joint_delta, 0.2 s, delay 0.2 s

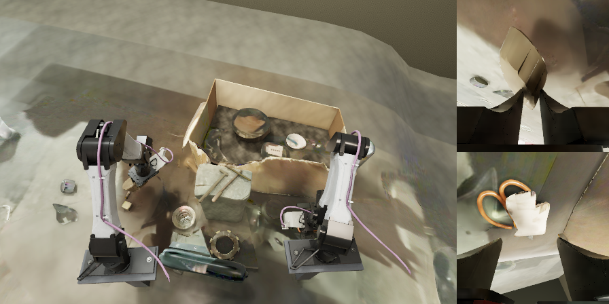R joints -17 157 16 68 -5 -106, 175 -383 50, 30 0 -95, 95 0 30, 86. L joints -3 135 62 -7 -13 45, 353 353 114, 18 21 -96, -71 -65 -27, 24. Camera -197 -6 1133, 56 -3 -83, -5 -100 0

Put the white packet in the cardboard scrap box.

R529600605496499494499 L457319552276560563476
